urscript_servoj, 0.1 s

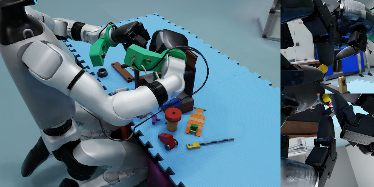R joints -36 -47 25 25 -2 -48 12, 313 -89 233, 4 63 -78, 33 72 61, 20, tips 7 72 125, 4 101 118, -42 46 51. L joints -43 37 -56 -6 36 -2 23, 301 -59 213, 34 -62 -71, -8 73 -68, 9, tips -3 -83 125, -4 -98 121, -46 -48 60. Camera -94 -681 655, 41 67 -62, 85 -53 0
servoj([-0.6254, -0.8259, 0.4439, 0.4320, -0.0409, -0.8304, 0.2136]) # right
rq_move(202) # right
set_thumb([0.007, 0.072, 0.125]) # right
set_index([0.004, 0.101, 0.118]) # right
set_middle([-0.042, 0.046, 0.051]) # right
servoj([-0.7491, 0.6467, -0.9702, -0.0991, 0.6335, -0.0268, 0.4070]) # left
rq_move(232) # left
set_thumb([-0.003, -0.083, 0.125]) # left
set_index([-0.004, -0.098, 0.121]) # left
set_middle([-0.046, -0.048, 0.060]) # left

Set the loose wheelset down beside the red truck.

rq_move(182) # right
servoj([-0.7479, 0.6473, -0.9686, -0.1000, 0.6329, -0.0268, 0.4070]) # left
rq_move(255) # left
set_thumb([-0.003, -0.082, 0.125]) # left
